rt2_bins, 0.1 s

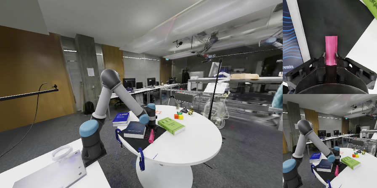R 483 -177 32, -1 0 -100, 50 -87 0, 27. Camera -93 -663 590, 67 71 -20, 72 -69 -5

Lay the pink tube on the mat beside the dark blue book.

0 128 128 128 128 128 128 234
